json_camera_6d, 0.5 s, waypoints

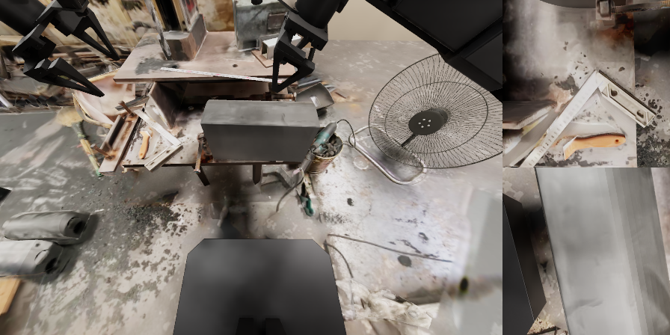R 60 -194 319, -33 41 85, 22 -84 49, 99. L -299 -194 324, 36 33 87, -2 94 -34, 99. Base. Camera 466, -1 -50 -86
{"right": {"position": [0.060, -0.194, 0.319], "rotation": [-0.915, -0.355, -0.190, 0.224, -0.840, 0.494], "gripper": 0.099}, "left": {"position": [-0.299, -0.194, 0.324], "rotation": [0.934, -0.106, -0.341, -0.019, 0.938, -0.345], "gripper": 0.099}, "base": [0.000, 0.000, 0.000]}

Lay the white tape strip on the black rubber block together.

{"right": {"position": [0.059, -0.193, 0.318], "rotation": [-0.915, -0.355, -0.190, 0.224, -0.840, 0.494], "gripper": 0.099}, "left": {"position": [-0.299, -0.194, 0.324], "rotation": [0.934, -0.105, -0.343, -0.021, 0.938, -0.345], "gripper": 0.099}, "base": [0.024, -0.005, 0.003]}
